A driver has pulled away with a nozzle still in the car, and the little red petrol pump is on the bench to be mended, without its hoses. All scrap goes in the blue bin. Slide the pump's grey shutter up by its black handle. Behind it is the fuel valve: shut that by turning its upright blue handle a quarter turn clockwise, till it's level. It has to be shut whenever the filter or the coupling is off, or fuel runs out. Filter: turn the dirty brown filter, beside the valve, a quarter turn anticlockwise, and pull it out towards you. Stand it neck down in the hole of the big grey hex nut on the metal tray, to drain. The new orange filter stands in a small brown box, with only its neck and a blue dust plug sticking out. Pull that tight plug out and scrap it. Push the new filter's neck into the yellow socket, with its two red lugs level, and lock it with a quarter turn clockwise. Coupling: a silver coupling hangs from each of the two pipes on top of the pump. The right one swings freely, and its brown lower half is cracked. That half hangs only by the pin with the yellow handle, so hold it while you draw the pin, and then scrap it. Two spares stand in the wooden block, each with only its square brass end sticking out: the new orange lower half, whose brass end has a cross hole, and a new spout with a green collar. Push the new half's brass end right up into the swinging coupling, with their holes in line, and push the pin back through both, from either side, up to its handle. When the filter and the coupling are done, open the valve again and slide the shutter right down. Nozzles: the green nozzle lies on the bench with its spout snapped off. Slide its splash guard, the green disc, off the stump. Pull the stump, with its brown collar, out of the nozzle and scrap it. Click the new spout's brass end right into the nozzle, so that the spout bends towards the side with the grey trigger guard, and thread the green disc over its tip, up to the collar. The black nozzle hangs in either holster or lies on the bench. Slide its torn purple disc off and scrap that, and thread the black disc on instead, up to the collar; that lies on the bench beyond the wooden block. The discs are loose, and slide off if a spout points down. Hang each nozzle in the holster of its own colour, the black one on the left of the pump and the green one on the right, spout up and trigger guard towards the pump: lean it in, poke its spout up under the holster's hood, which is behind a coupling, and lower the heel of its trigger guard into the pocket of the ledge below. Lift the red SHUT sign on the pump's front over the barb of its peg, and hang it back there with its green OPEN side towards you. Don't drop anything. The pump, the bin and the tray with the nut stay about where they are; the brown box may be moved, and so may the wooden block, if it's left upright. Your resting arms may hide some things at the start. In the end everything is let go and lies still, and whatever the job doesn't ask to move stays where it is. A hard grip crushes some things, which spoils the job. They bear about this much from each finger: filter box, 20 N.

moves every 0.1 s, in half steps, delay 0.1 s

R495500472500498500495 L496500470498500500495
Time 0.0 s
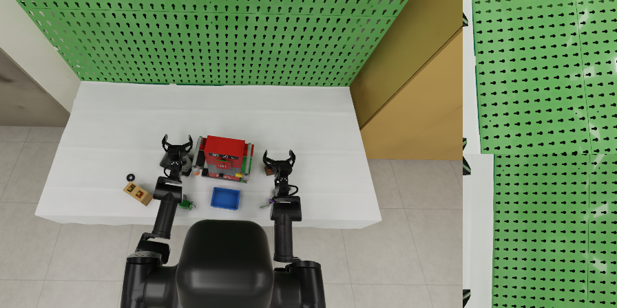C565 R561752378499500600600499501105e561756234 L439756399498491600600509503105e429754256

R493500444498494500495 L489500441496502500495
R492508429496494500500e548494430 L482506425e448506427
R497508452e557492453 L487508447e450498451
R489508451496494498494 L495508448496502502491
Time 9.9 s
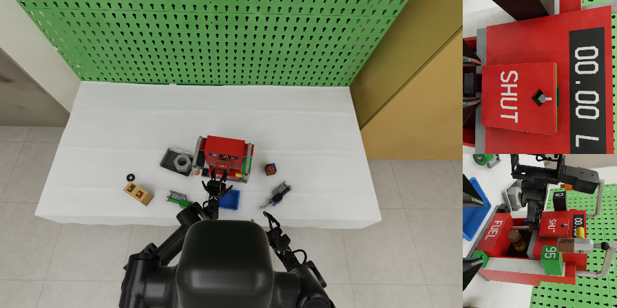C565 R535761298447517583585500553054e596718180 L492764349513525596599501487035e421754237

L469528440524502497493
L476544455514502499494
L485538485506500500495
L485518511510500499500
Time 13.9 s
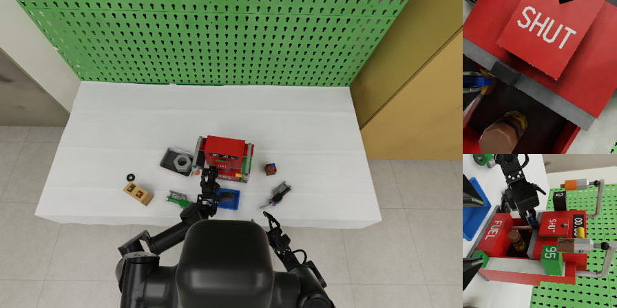C565 R535761298447517583585500553054e596718180 L484772360514500599539592494009e414749255

L504498500510502571500
L504498500512502571500e507482554
L504498500508502540509e506490530
L504500500503502510509
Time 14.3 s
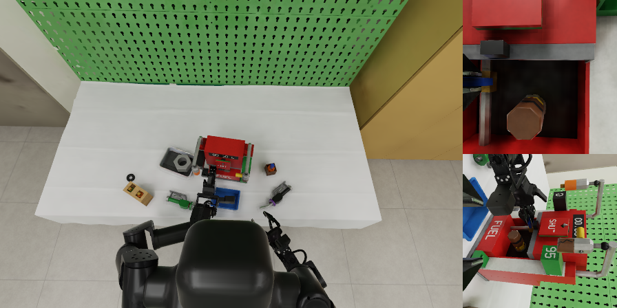C565 R535761298447517583585500553054e596718180 L484772360514500599497600500011e415746263

L504500500502500502507
hold
L504498500
hold
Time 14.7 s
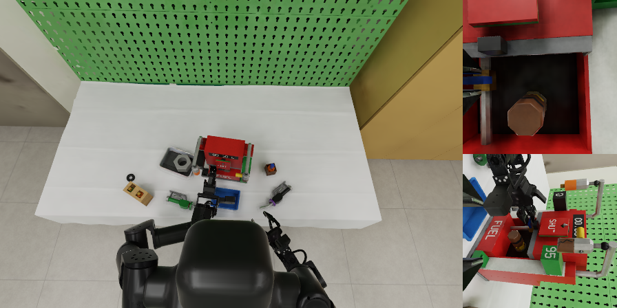C565 R535761298447517583585500553054e596718180 L484772360514500599496600500017e415746264

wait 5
L498498470500500498500
L495500440498500496500
L493506442
L503520450493498486507
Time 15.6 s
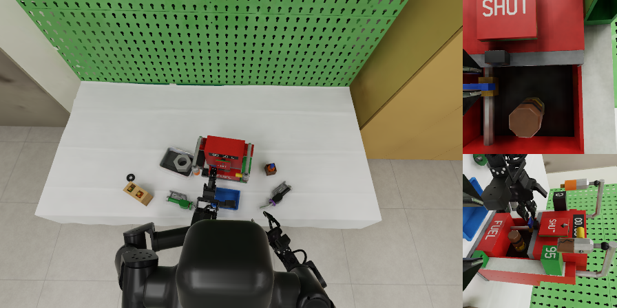C565 R535761298447517583585500553054e596718180 L484771353514499599498600501017e414748260

L510522452491494472507
L518528455488492465510
L520530461488492463507
L522528471488492463510
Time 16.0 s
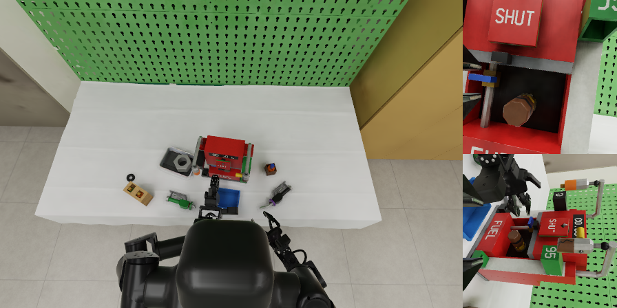C565 R535761298447517583585500553054e596718180 L488774345510500599521598498028e417751251

L519528479488492463508
L520526493488494463511
L518528503488492465508
L515524513490492469511
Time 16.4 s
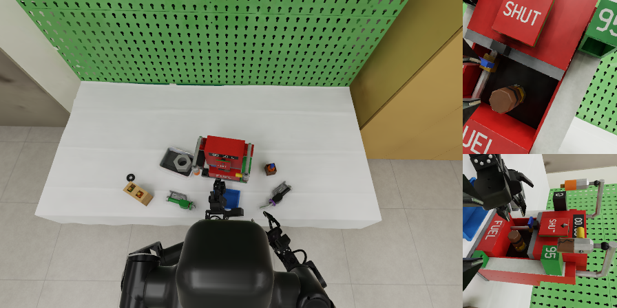C565 R535761298447517583585500553054e596718180 L493777344507504600546588493040e424755244

L515522515491494474507
L511518515493494478500
L504514506495496488500
L502514506494498492507
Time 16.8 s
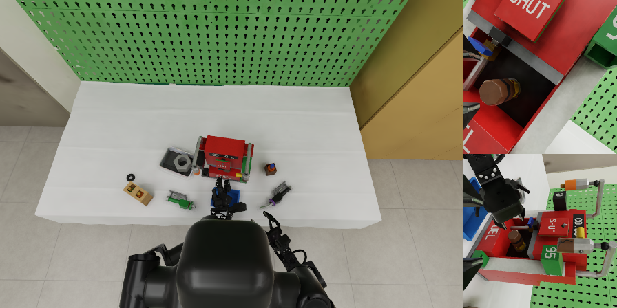C565 R535761298447517583585500553054e596718180 L496779347504507600559580492046e429756242

L506514506495498488507
L506514508495498488505
L506514508495498488500
L506514508495496488500
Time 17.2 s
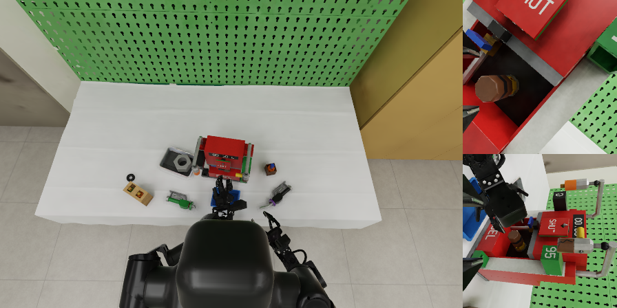C565 R535761298447517583585500553054e596718180 L498781349504509600566574491053e431757243

L506514506495496490500
L502512502496498494500e497498510
L498508498e489498509
L498504500
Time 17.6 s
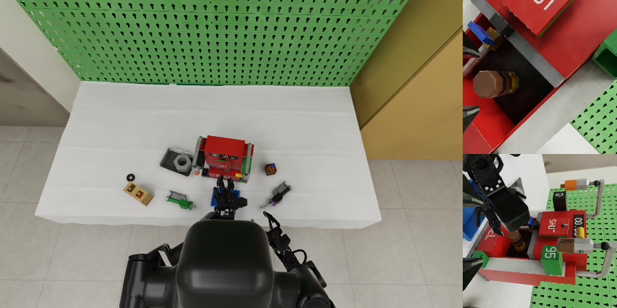C565 R535761298447517583585500553054e596718180 L499781350503510600570571491053e433757243

L498508498
L498508496
L498508496
L498506498
L500504498
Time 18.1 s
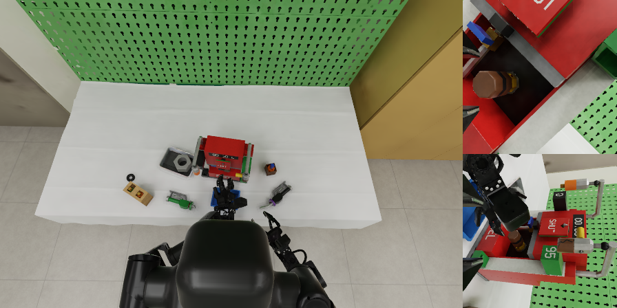C565 R535761298447517583585500553054e596718180 L498782350503510599570571491053e433757244

L500504498
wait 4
L501502516
L504502530
L504494536
L502492534
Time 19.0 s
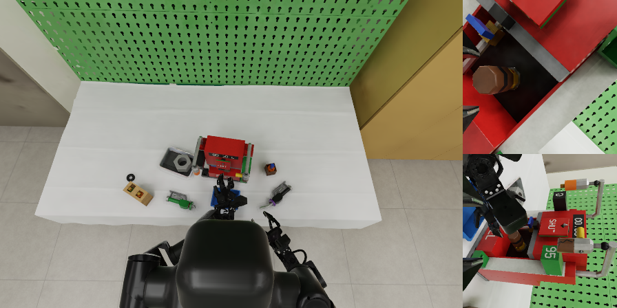C565 R535761298447517583585500553054e596718180 L499783354503511599570571490053e433756247

L503494528e500494530
L503494522e496494530
L503490518
L499496518
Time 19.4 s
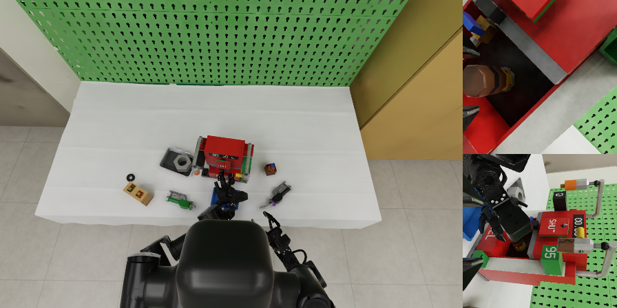C565 R535761298447517583585500553054e596718180 L500783357503511599570571490053e434756251

L501498518
L503496518
L503492512
L500494508e493496516
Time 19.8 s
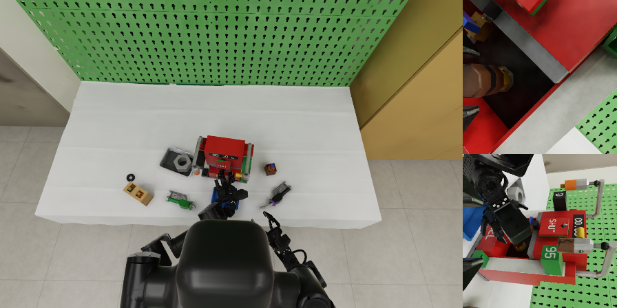C565 R535761298447517583585500553054e596718180 L500783360503511599570571490053e434755253

L500494506e493496514
L500492506
L500496502
L500496502502500502460
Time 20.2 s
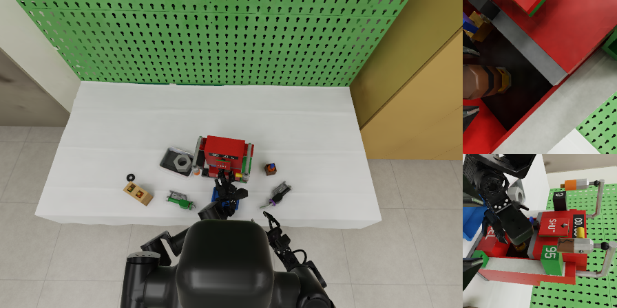C565 R535761298447517583585500553054e596718180 L500783360503511599570571490053e434755254

L500498502502500500460
L500498502500500500460
L500498502500500500463
L500498502500500500463
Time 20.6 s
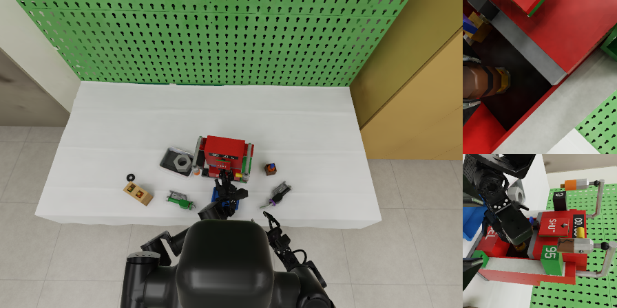C565 R535761298447517583585500553054e596718180 L500783360503511599570571490038e434755254

L500498502500500500463
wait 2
L500498502499500484490
L500498502496500468490
L498500500494500462490
L500500500494500460490
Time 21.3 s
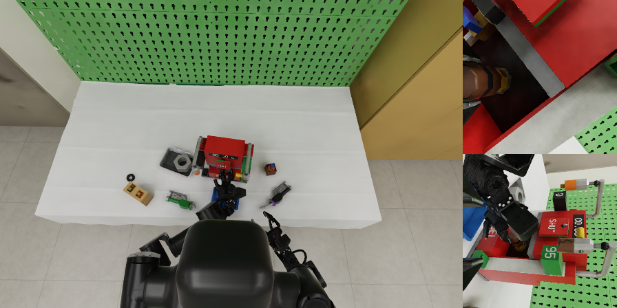C565 R535761298447517583585500553054e596718180 L500783360505512599581557489038e433755252

L500500500494500460490
L498500500494500462490e488500495
L500500500494500462490e488498497
L498500502496500464490
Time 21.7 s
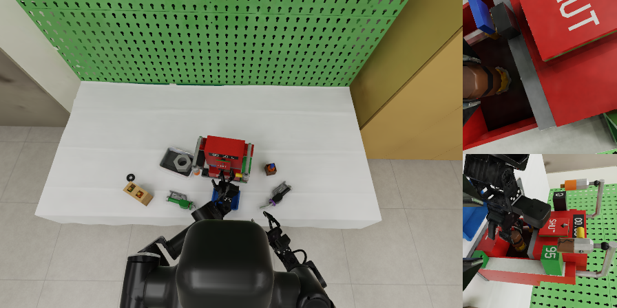C565 R535761298447517583585500553054e596718180 L500783360509515598594530487038e432756249

L498500500496500462490
L500500500494500462490
L500500500494500462490
L500500500494500462490e500500496
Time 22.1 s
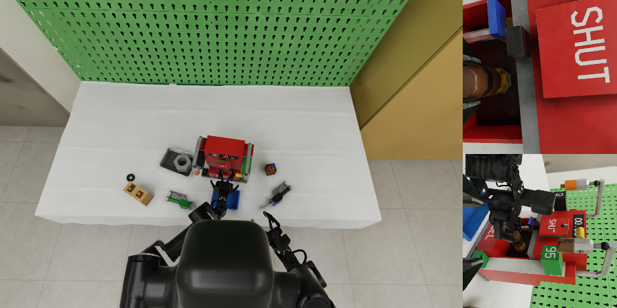C565 R535761298447517583585500553054e596718180 L500783360514515598599502485038e432756247

L500500500494498462490e498500500
L500500500496500464490
L500502500496500464490
L500502500494500462490
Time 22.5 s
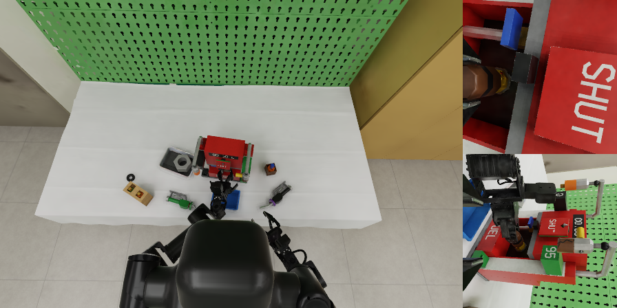C565 R535761298447517583585500553054e596718180 L500783360518514597596474486038e432756246

L500500500494500462490
L500502500494498462490e504500500
L500502500494498462490e502500504
L500500500496500464490
